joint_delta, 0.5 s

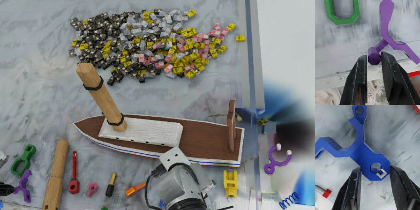R joints -19 -1 21 13 -26 66 34, 231 -88 5, 19 15 -97, 61 -79 0, 30. L joints -9 60 -16 33 -26 30 -38, 203 365 31, 30 -8 -95, -29 -96 -1, 14. Camera 0 -198 717, 53 25 -81, 14 -97 -21

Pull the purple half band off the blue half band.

R500500500500500500500516 L500500500500500500500486
